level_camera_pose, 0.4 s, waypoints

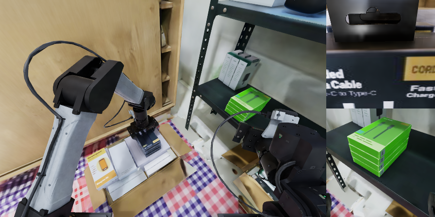R 302 353 249, 33 36 87, 93 0 -36, 98. L -100 591 387, 1 100 -2, 84 1 55, 97. Camera 863, 0 72 70, 100 0 0
R576588312533536587593500464098 L475648347501600498584501555097

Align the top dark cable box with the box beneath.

R575589312531537588594500466098 L475649347500600498585501553098
